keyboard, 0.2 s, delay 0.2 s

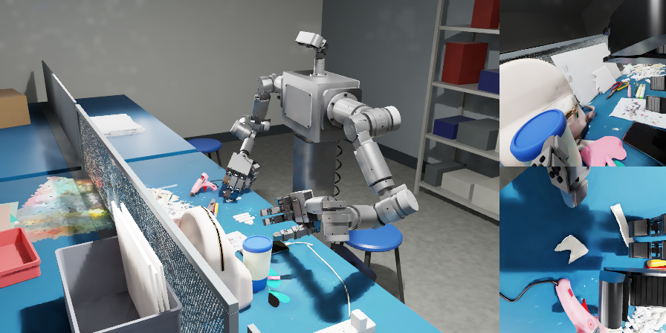R -57 825 1945, -13 97 19, 67 -6 74, 73, tips -59 -52 145, -80 -134 144, -56 -155 142, -5 -90 64. L 68 687 1356, -88 34 -34, -36 -1 93, 129, tips -62 47 147, -95 192 126, -74 219 119, -11 105 32. Camera 855, 0 34 94, 100 0 0

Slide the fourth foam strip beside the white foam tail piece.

R> a2 w13 z2
